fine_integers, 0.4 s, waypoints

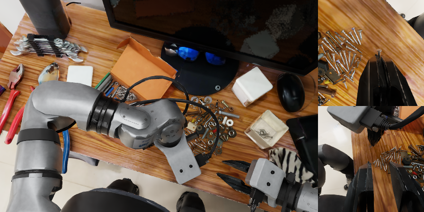R 178 -118 116, 14 86 -49, 99 -17 -1, 20. L 190 -12 41, -18 -17 -97, -66 75 -1, 1. Camera 110 -4 669, 27 8 -96, 28 -96 0
17758,-11833,11570,-17336,-14525,-9940,2044,19040,-1215,4111,10294,-27199,1418,133

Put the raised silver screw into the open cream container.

17758,-11832,11570,-17350,-14527,-9922,2212,19317,-1655,6725,12493,-23329,4683,0
